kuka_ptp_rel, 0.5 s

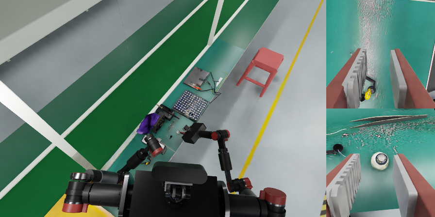R joints 125 -92 -103 -77 33 78 -39, 479 -63 74, 39 56 -73, 82 -57 1, 24. L joints -101 -113 149 -111 12 126 -28, 331 102 106, 18 -9 -98, -43 -90 0, 18. Camera -93 40 1276, 53 3 -85, 8 -100 1

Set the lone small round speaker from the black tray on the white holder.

R: PTP_REL {A1 -0.77, A2 1.54, A3 1.10, A4 -3.90, A5 1.20, A6 3.07, A7 0.14}
R: GRIP(23.7)
L: GRIP(17.3)
